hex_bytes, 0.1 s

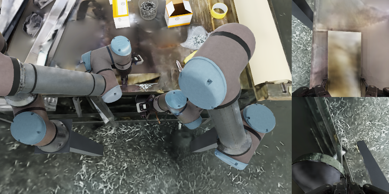R -32 998 298, -48 87 13, -27 0 -96, 4. L -124 938 442, -5 100 0, -4 0 100, 62. Camera 951, -2 94 34, 100 2 0

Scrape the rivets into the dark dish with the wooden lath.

800800800800800800FEE8017C27FF800800800C17
